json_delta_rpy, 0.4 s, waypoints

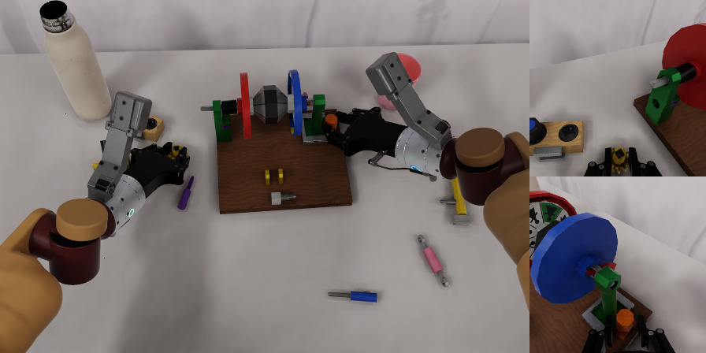R 700 -103 35, 64 60 -49, 69 -73 0, 27. L 673 152 22, 78 -39 -50, -44 -90 0, 19. Camera 172 42 774, 51 -3 -86, -6 -100 0

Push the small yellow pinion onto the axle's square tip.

{"right": {"position": {"x": -3.3, "y": -2.8, "z": 4.1}, "rotation": {"roll": 0.3, "pitch": 0.1, "yaw": -0.3}, "grip": 0.39}, "left": {"position": {"x": 1.2, "y": 0.0, "z": 5.6}, "rotation": {"roll": 0.0, "pitch": -0.3, "yaw": -0.3}, "grip": 0.00}}
